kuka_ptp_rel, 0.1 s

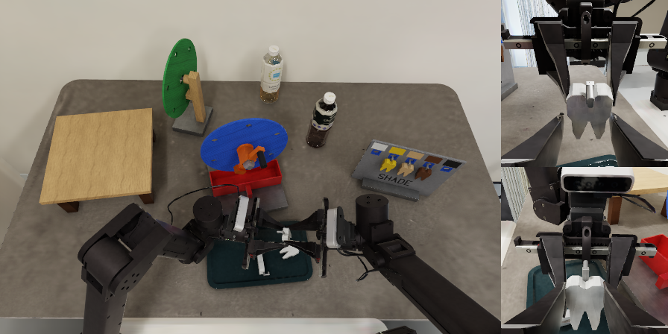R joints 14 72 30 2 -62 -38, 238 -93 154, 14 94 -31, 99 -15 0, 30. L joints -38 119 45 73 61 2, 240 -84 129, -16 -99 -1, -99 16 1, 37. Camera 1 3 873, 50 -1 -87, 0 -100 1

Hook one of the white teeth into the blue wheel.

R: PTP_REL {A1 -0.03, A2 0.00, A3 -0.03, A4 -0.19, A5 0.03, A6 -0.09}
R: GRIP(19.9)
L: GRIP(38.0)
